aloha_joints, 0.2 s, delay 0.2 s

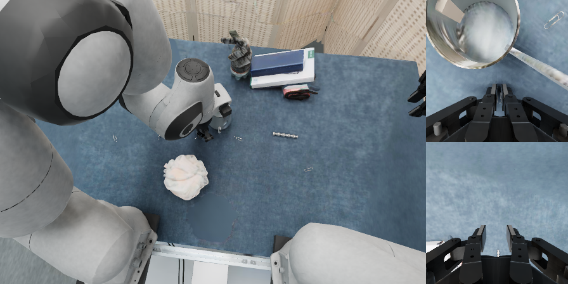R joints -8 -23 -14 -147 -6 124 28, 373 -410 269, -1 1 -100, -100 3 1, 30. L joints -20 13 -4 -160 7 174 -24, 330 93 20, 0 0 -100, -78 -62 0, 7. Camera -1 -1 815, 36 6 -93, 16 -99 0
[-0.348, 0.231, -0.061, -2.800, 0.113, 3.032, -0.412, 0.08, -0.146, -0.398, -0.252, -2.563, -0.113, 2.169, 0.494, 0.35]

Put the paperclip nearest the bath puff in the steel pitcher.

[-0.304, -0.037, -0.145, -2.809, -0.020, 2.775, -0.322, 0.00, -0.146, -0.398, -0.252, -2.563, -0.113, 2.169, 0.494, 0.35]
